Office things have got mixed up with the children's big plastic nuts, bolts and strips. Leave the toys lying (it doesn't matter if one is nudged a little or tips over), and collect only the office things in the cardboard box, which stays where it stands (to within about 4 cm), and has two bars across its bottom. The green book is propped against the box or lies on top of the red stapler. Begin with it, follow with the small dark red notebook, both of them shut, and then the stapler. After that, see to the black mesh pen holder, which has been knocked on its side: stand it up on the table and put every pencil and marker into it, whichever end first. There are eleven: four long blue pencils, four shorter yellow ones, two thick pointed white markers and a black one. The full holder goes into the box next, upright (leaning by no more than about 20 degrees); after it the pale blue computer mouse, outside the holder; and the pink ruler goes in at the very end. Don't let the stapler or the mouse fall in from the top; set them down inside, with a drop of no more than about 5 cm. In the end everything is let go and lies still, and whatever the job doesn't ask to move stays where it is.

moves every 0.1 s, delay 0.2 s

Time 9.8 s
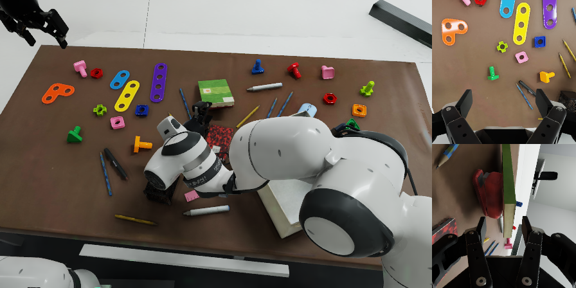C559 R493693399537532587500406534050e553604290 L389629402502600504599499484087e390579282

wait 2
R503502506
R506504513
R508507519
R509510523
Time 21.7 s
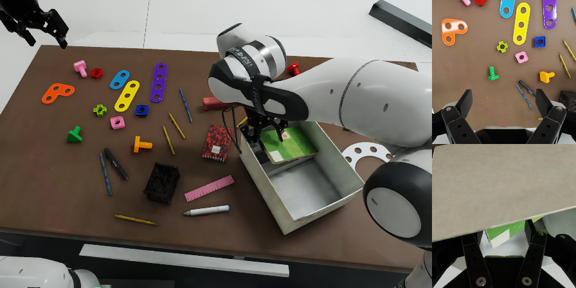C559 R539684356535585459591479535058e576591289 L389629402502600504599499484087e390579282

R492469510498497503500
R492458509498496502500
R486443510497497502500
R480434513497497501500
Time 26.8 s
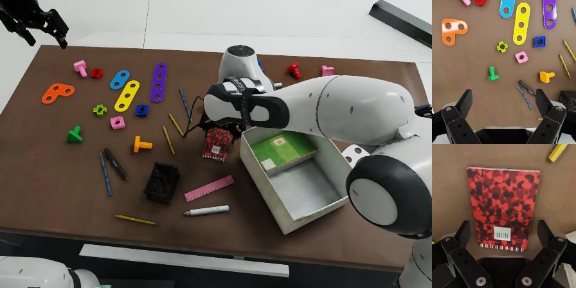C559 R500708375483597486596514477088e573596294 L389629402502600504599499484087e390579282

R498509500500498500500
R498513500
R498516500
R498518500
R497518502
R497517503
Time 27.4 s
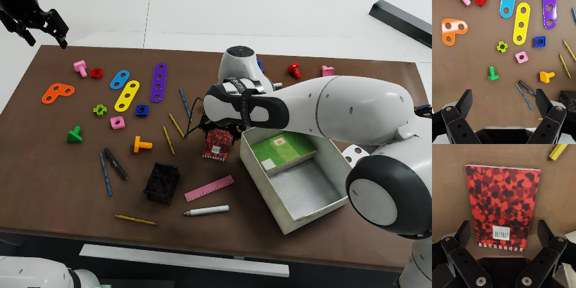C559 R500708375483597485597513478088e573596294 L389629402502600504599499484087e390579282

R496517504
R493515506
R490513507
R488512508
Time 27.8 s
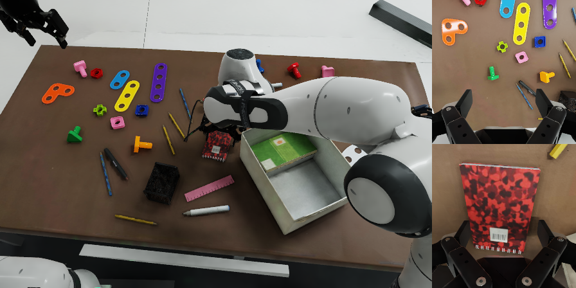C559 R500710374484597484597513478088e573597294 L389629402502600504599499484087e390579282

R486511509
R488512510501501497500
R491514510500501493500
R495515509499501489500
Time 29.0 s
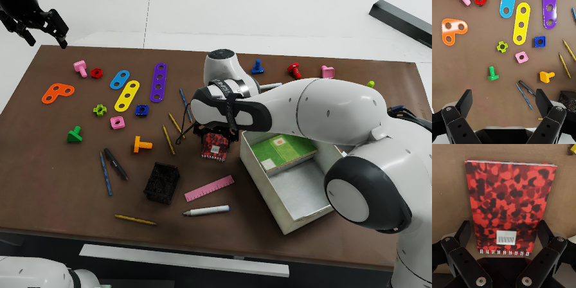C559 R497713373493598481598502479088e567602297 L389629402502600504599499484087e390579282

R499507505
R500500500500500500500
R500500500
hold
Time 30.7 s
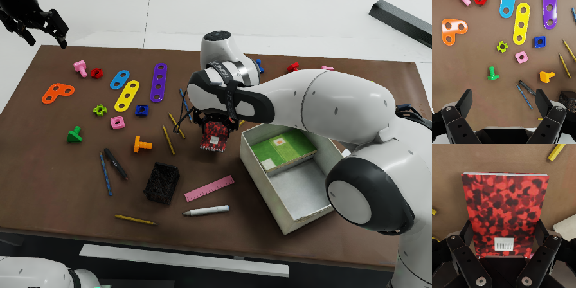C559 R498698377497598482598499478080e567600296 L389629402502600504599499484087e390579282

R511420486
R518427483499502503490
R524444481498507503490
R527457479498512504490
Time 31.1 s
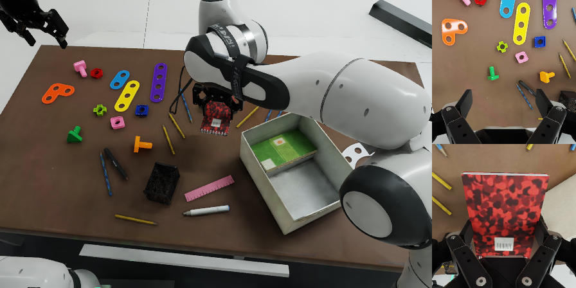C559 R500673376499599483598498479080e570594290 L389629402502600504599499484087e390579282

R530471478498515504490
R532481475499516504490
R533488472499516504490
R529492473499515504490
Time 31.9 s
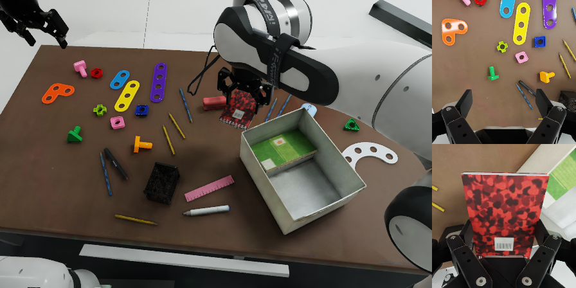C559 R517658370496598483590497457080e578584277 L389629402502600504599499484087e390579282

R509499486501507505490
R509499487501507505490
R508498487501506505490
R508498487501506505490
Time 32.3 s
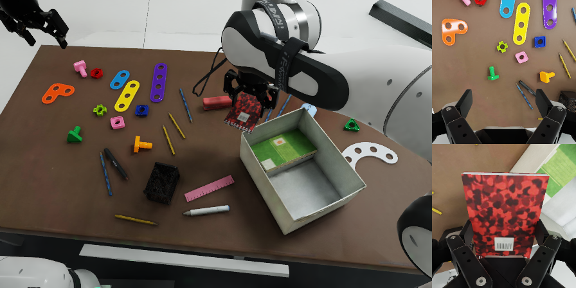C559 R520658368495599484588496452080e580582274 L389629402502600504599499484087e390579282

R507497487501506506490
R505497488502505506490
R502497489502504506490
R500497490501503505490
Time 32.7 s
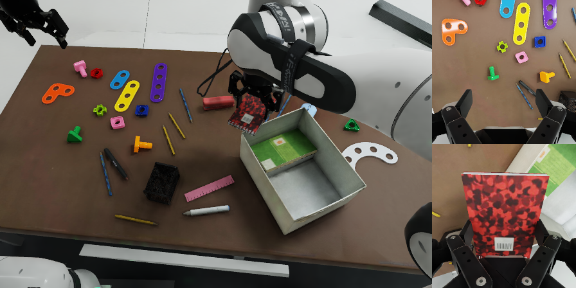C559 R523659367494598484586496448080e581581271 L389629402502600504599499484087e390579282

R499497490501503505490
R498497492501502505490
R498497492501502505490
R500497492501502504490
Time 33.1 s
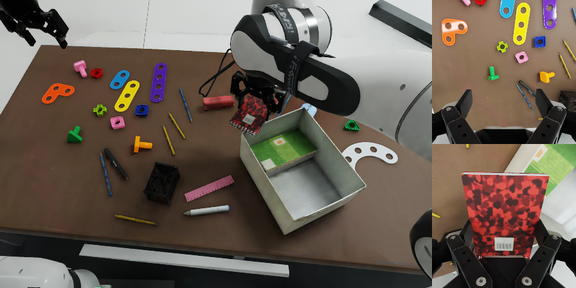C559 R524659366493599484585497447080e582580270 L389629402502600504599499484087e390579282

R502499493
R502501495
R501502497
R499503500
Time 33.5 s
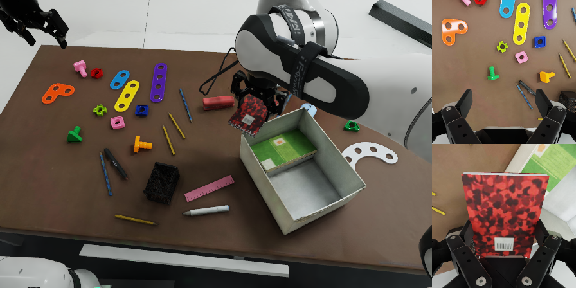C559 R524657364489598486583501445080e583579267 L389629402502600504599499484087e390579282

R498502502
R498501503
R498500503
R498500503
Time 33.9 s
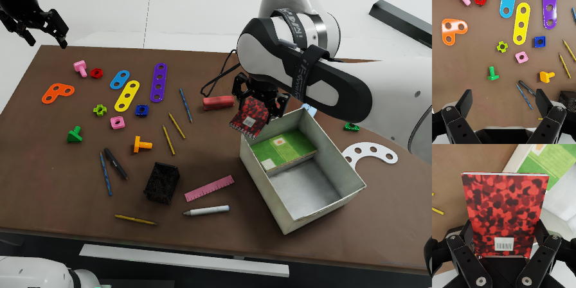C559 R524658363489598486583501444080e583579265 L389629402502600504599499484087e390579282

R498500503
R498500503
R498500503
R498500503
R508504500500504500490
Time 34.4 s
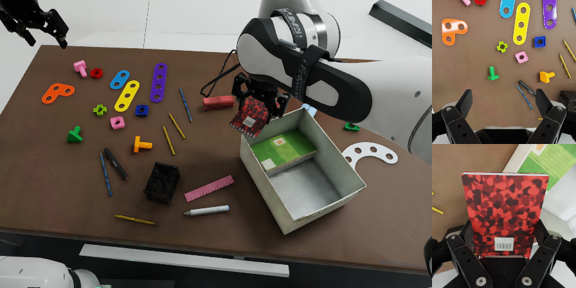C559 R524658364489598486584502445080e583579265 L389629402502600504599499484087e390579282

R518508496500509500490
R528511491500514500490
R535512485500518500490
R539511478501519500490
R540510474501520499490
R539512472502520499490
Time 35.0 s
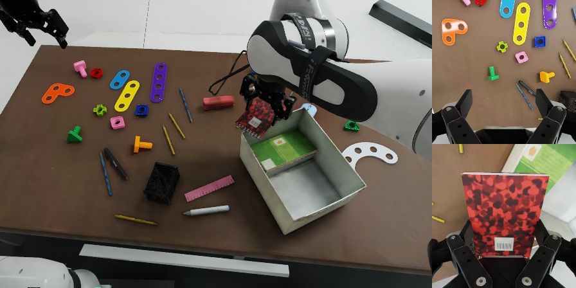C559 R530662365487598486578502437080e585578264 L389629402502600504599499484087e390579282

R537515472502520499490
R534520474502520500490
R532524475501520500490
R528528478501520500490
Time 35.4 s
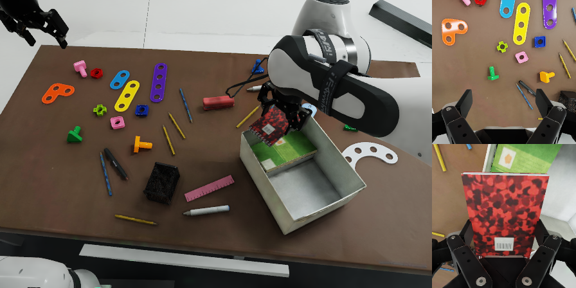C559 R540666360485598489566502425080e587576256 L389629402502600504599499484087e390579282

R525530480501520500490
R518533482501518500490
R514534484501517500490
R509535486501512499490
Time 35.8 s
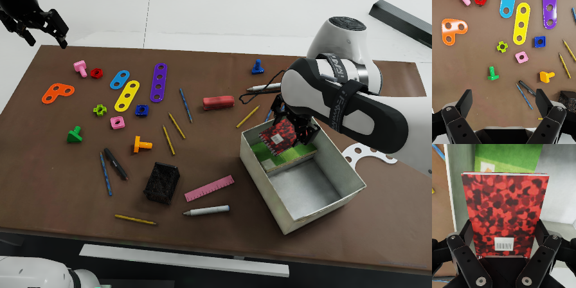C559 R547675357483598492552502415080e589575251 L389629402502600504599499484087e390579282

R507535488501508499490
R504533490501505499490
R502533492501504500490
R500528494500503500490
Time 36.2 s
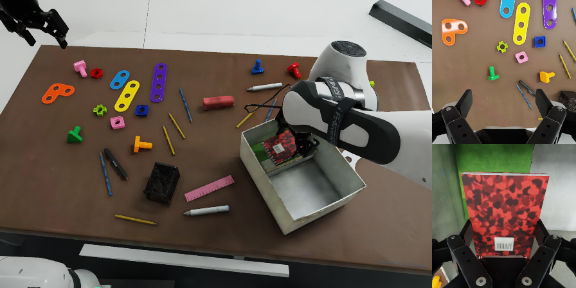C559 R550685355483598494544503410080e589575251 L389629402502600504599499484087e390579282

R499524495
R499516496
R498509496
R498505496
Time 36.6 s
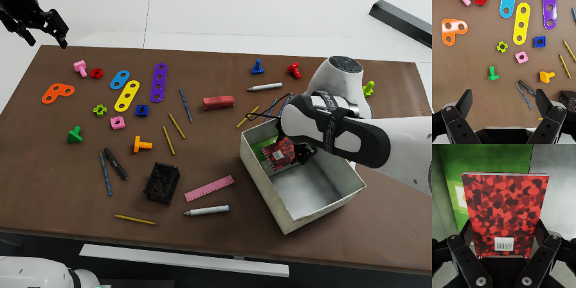C559 R550693354483598495542503409080e589576253 L389629402502600504599499484087e390579282

R498503496
R498502496500501500514
R498502496500501500508
R498502496500501500508
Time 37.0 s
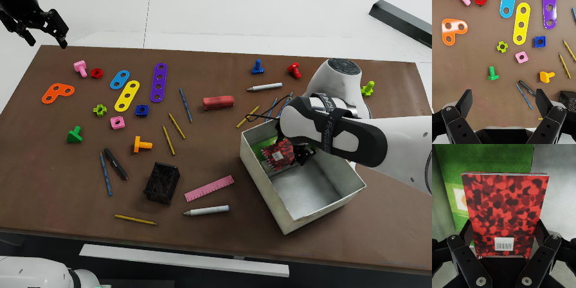C559 R550694354483598495542503409080e588576254 L389629402502600504599499484087e390579282

R499502496500501500506
R500488497
R501474498
R500450500500503501500
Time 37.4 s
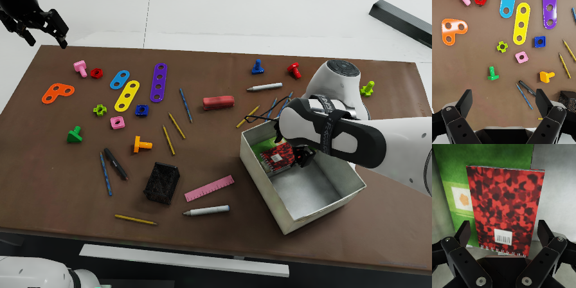C559 R550695354482598495542503409088e588576254 L389629402502600504599499484087e390579282

R500430499498505502500
R495418505497506503500
R491415510497507504500
R485430519497507503500
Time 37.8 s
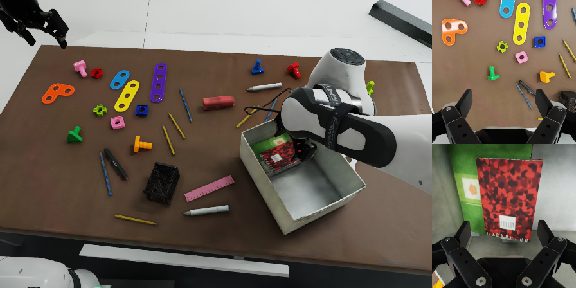C559 R548684355481598496540504408088e589575251 L389629402502600504599499484087e390579282

R481447525496506503500
R480467529496505502500
R477483531495504502500
R476494533495504502500
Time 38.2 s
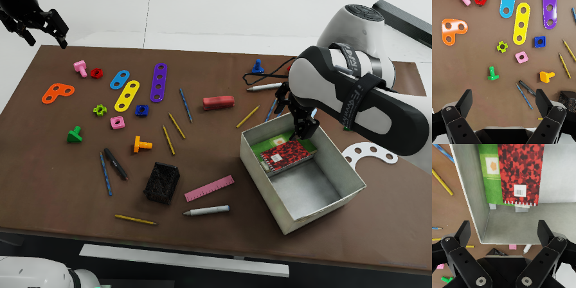C559 R544663360477597497534506406088e590575248 L389629402502600504599499484087e390579282

R475500534494504501500
R475503534494504501500
R475503534495504501500
R473505536495504502500
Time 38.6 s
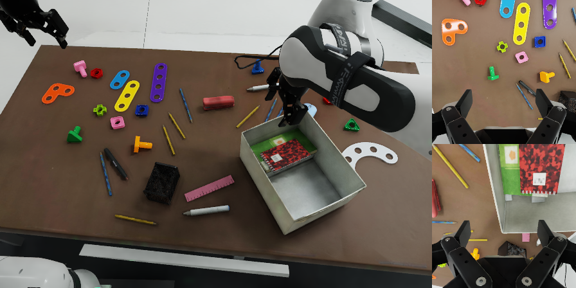C559 R537661369474597497530505405088e588576257 L389629402502600504599499484087e390579282

R471506538495504502500
R470508541495504502500
R478506532496503501500
R477507533496504502473
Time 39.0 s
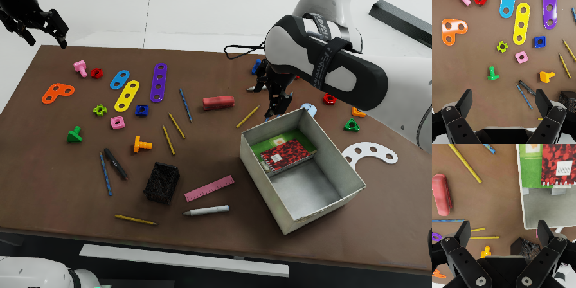C559 R529663378472596496526504403088e585579268 L389629402502600504599499484087e390579282

R476507534496504502473
R472506538496505502474
R478505531497503501488
R477508533496503501500
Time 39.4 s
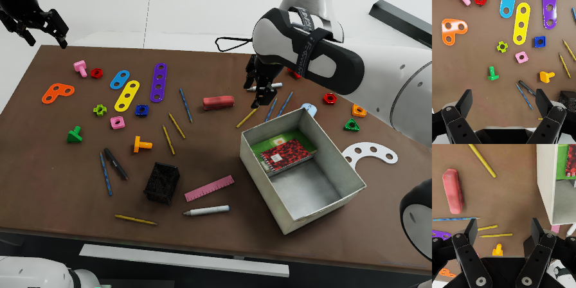C559 R522665387469595496522503403067e583584278 L389629402502600504599499484087e390579282

R476510534496503501500
R474511537496504501500
R480509530496503501500
R481511528497502500500
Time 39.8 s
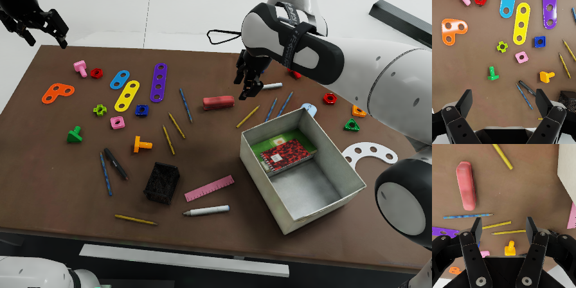C559 R515668396467594496519502402061e580589287 L389629402502600504599499484087e390579282

R483512527497501499500
R482514528
R482517529498500498500
R483523529498500498500
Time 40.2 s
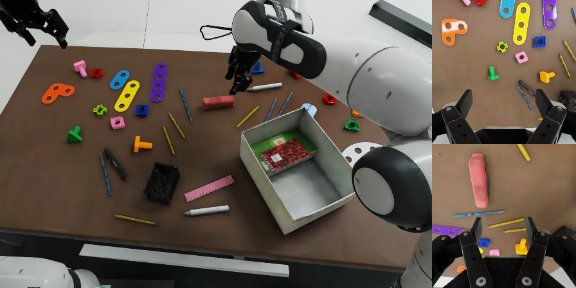C559 R508671404464593496516502401061e577597296 L389629402502600504599499484087e390579282

R485527529498500497500
R489531526498500496500
R491533524499500496500
R497525518499500495500
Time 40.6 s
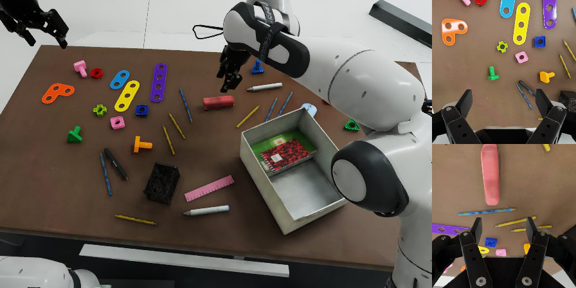C559 R501677411462592495516501401061e573605303 L389629402502600504599499484087e390579282

R501524514500500495500
R504522511500500494500
R506522509500499494500
R506517508501499494500
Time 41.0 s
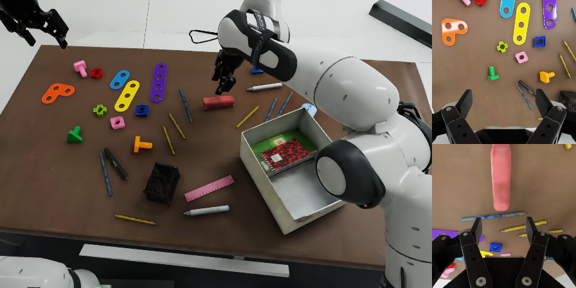C559 R498685415461592494516500401061e571614308 L389629402502600504599499484087e390579282

R507517508501499494500
R507516507501500494500
R508515507502500494500
R508515507502500495500
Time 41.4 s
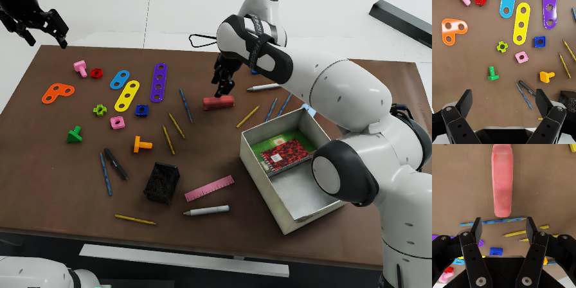C559 R497689416462592492516499401061e570616310 L389629402502600504599499484087e390579282

R508515507502499495500
R508516506502499495500
R508516505502499495500
R508513505502499495500
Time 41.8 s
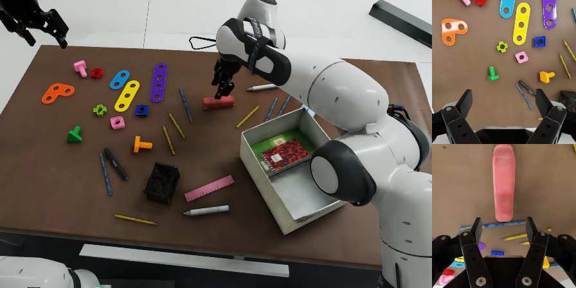C559 R497692416462592493516499401061e570618311 L389629402502600504599499484087e390579282

R508510504502499495500
R508508503502498495500
R508507503502498495500
R509507503502498494500
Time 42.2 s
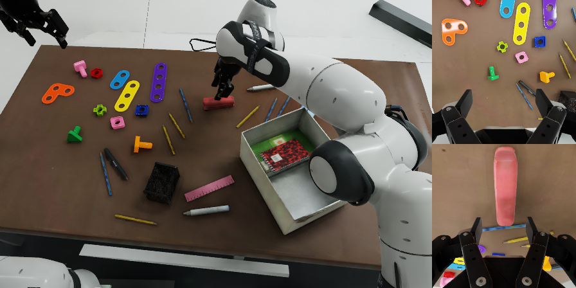C559 R497694417462592493515499401061e569619311 L389629402502600504599499484087e390579282

R509507503502498494500
R507506502501499496500
R504504501
R503502501
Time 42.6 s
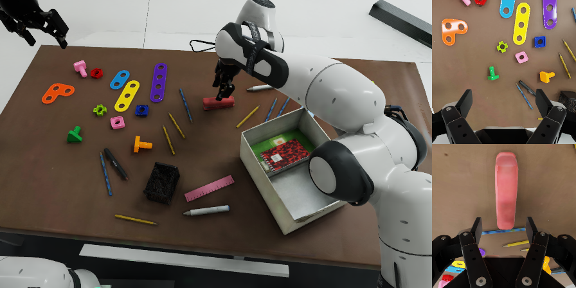C559 R498695417464593494516499401061e569619311 L389629402502600504599499484087e390579282

R502500501
hold
hold
hold
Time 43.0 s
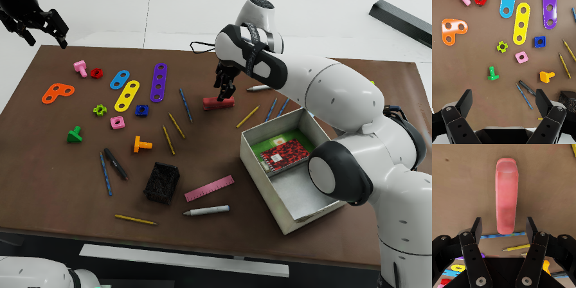C559 R499696417466594494517500401061e569619311 L389629402502600504599499484087e390579282

hold
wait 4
R500507499
R499514499
R499523499
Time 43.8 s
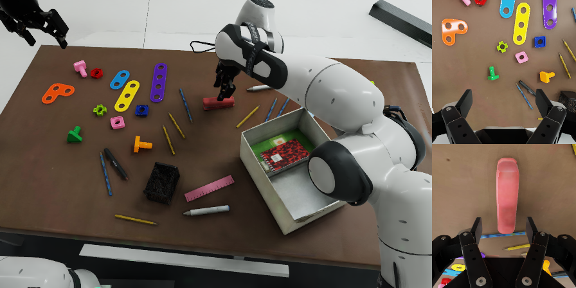C559 R499695417466594494517500401061e569619311 L389629402502600504599499484087e390579282

R499528500
R498529501
R498527501
R498522500
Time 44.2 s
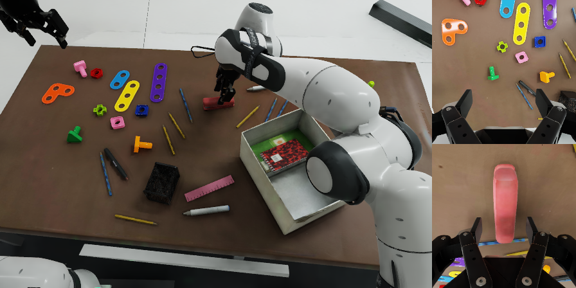C559 R499701417466594492516498401061e569621312 L389629402502600504599499484087e390579282

R499517499
R499512499
R500509499
R500506500
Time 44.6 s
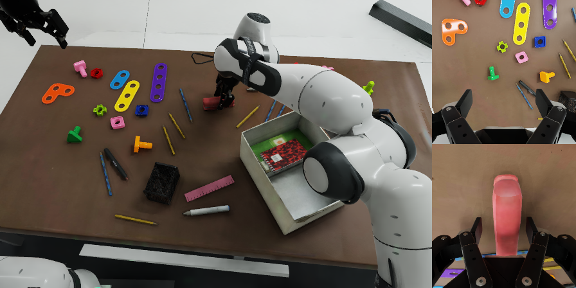C559 R499708417467594492515497401061e568624313 L389629402502600504599499484087e390579282

R500504500
R500503500
R500502500
R500502500503499501460
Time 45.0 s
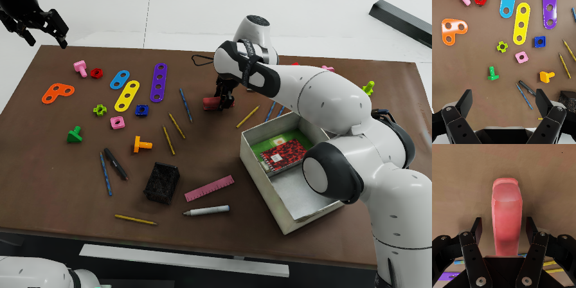C559 R499710417467594492515497401061e568624313 L389629402502600504599499484087e390579282

R500503500503499501460
R500502498502499501460
R501499496501499500460
R502495495500499500470e501493497
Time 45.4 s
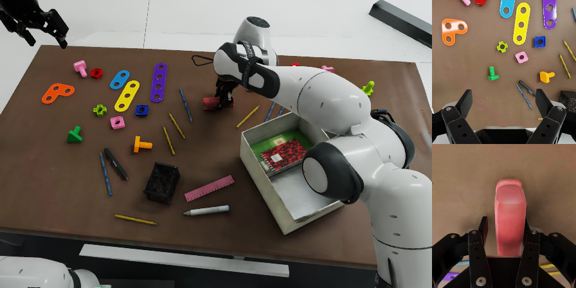C559 R499711418466594494515499401038e568624313 L389629402502600504599499484087e390579282

R502495495500499500470
R502484495499499500470
R502474495
R502453495
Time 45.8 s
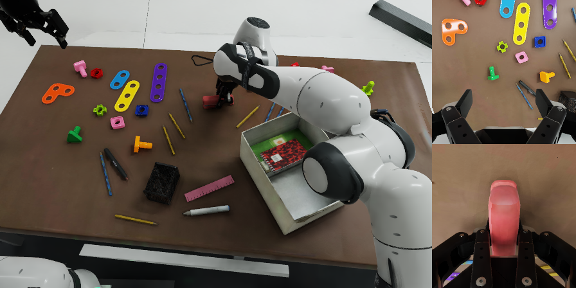C559 R499711418466594495515500401031e568624313 L389629402502600504599499484087e390579282

R502434494
R503418495
R504411495
R507411491
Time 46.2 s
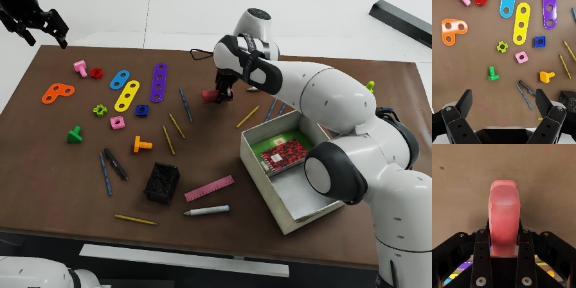C559 R498701418466594495517501401031e568621312 L389629402502600504599499484087e390579282

R509414488
R516424477498502499490
R522432468498502499490
R526450462498503499490
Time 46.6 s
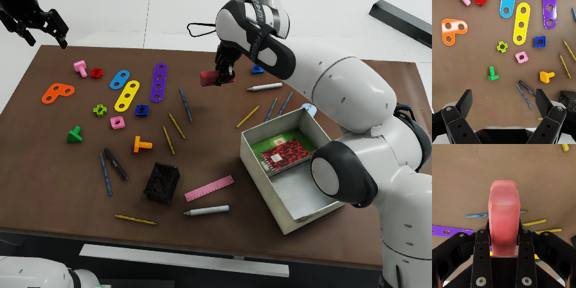C559 R499676416465594495518501402031e570615309 L389629402502600504599499484087e390579282

R527464457497503499490
R527477453497502499490
R525485453497502500490
R524491454498502501490
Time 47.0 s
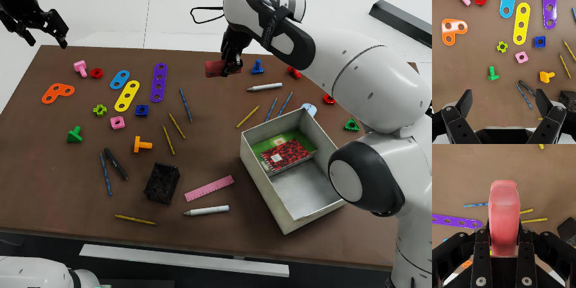C559 R504661409467594495517501402031e573604301 L389629402502600504599499484087e390579282

R523493454498501502490
R522495455499497504490
R522495457499493504490
R522496457500488505490
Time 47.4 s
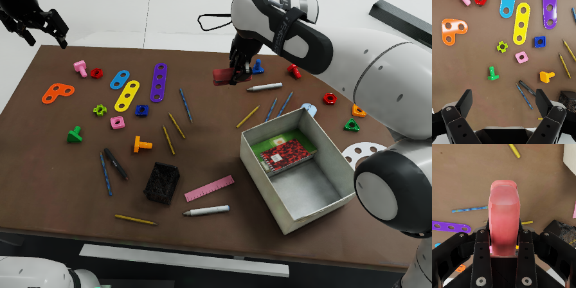C559 R511660399469595494517499401031e577593291 L389629402502600504599499484087e390579282

R521496458500485506490
R520496458500483506490
R520496457500482506490
R519495456500481506490
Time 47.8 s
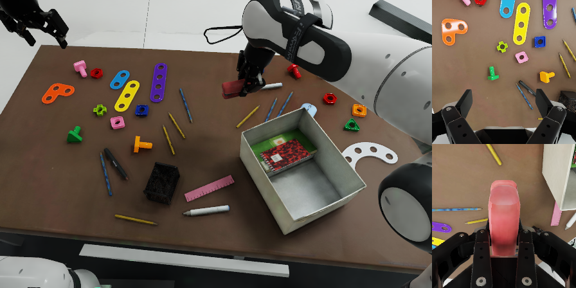C559 R517661389469595490530500405031e581587283 L389629402502600504599499484087e390579282

R519494455499481506490
R519493454499481506490
R519493454499481506490
R519493454499480506490
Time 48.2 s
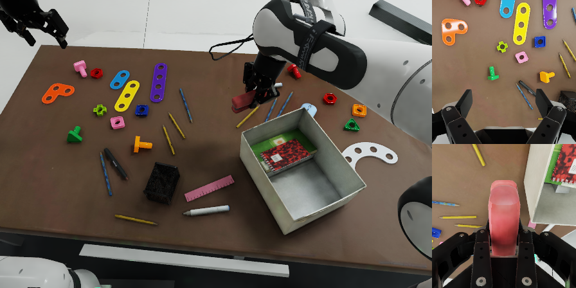C559 R523663379470594485549501413031e583583277 L389629402502600504599499484087e390579282

R519493455499480506490
R519493455499481506490
R519493456499481506490
R519493456499481506490
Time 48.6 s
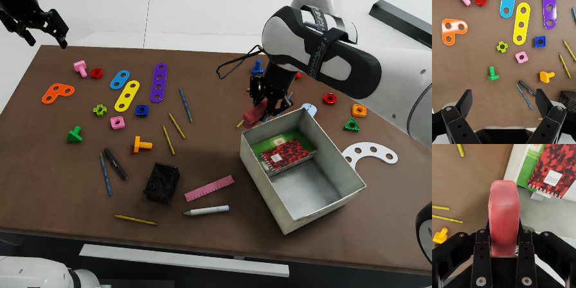C559 R529665368472594479566503425031e585580270 L389629402502600504599499484087e390579282

R520493456499481505490
R519492458500482505490
R518492463500484504490
R517492468500487504490
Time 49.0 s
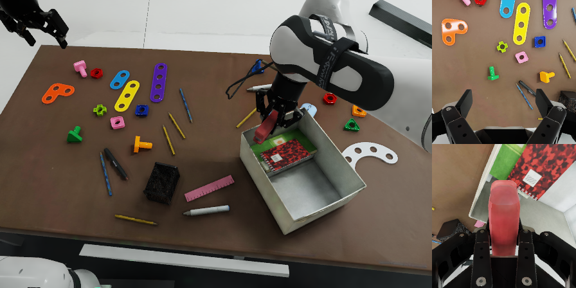C559 R534666358475593473580504441031e587578264 L389629402502600504599499484087e390579282

R513491476500492503490
R513492480500493502490
R512492482500494502490
R512492483500494502490
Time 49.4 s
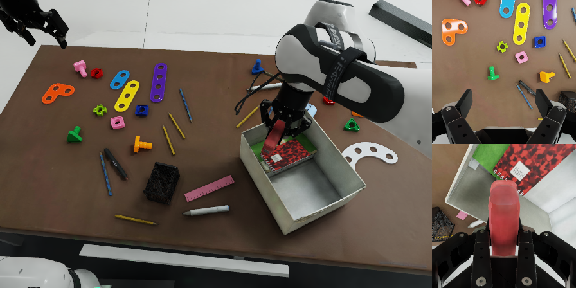C559 R537666350476592470587507452031e587577259 L389629402502600504599499484087e390579282

R512491484500494501490
R512491484500494501490
R512491484500494501490
R513491485500494501490
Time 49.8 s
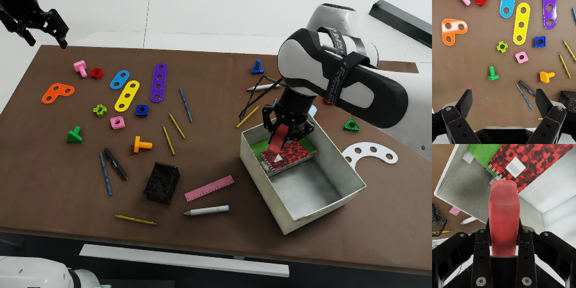C559 R539667347477592468590508457031e588576257 L389629402502600504599499484087e390579282

R512491487500496500490
R510490490
R509490492
R508490493
